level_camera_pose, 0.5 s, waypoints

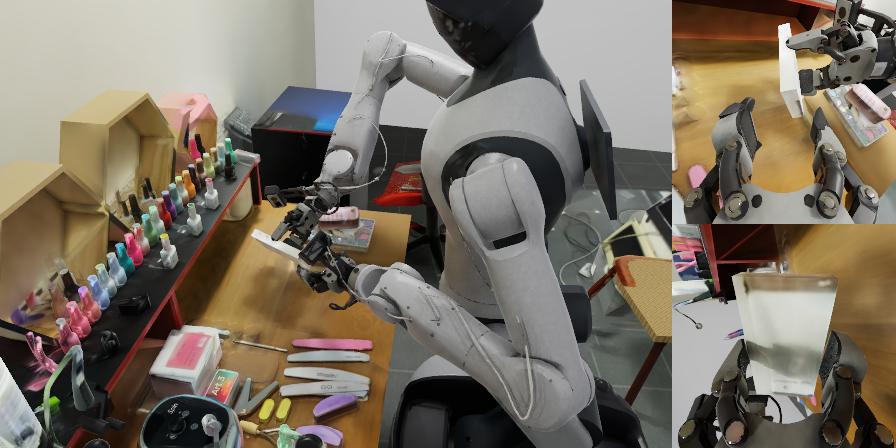R -138 763 971, -64 48 -60, 26 87 41, 78. L -59 740 876, -70 26 67, 59 -33 74, 56. Camera 890, 0 58 81, 100 0 0
R466691493436548440526587541078 L485685469430526567559467574056

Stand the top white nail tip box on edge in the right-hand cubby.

R463689491433538437524592531038 L485685469431525568558463573055
